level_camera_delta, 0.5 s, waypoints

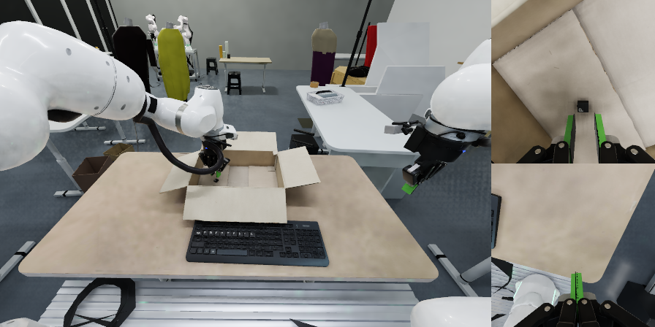R 452 361 366, 0 100 0, 94 0 34, 0. L -118 514 600, 0 100 0, 89 0 -46, 25. Camera 574, 1 61 79, 100 -2 0

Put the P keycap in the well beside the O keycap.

R500500500500500500501 L498534503500505500499
